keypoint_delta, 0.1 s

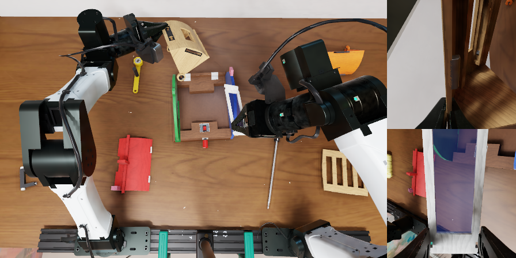R 106 526 185, -54 83 12, 84 53 14, 39. L -80 562 475, 86 9 50, 12 93 -36, 3. Camera 786, 0 95 32, 100 0 0

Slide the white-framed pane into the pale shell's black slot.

R496507505507505493489495489 L529477481501487501504493493
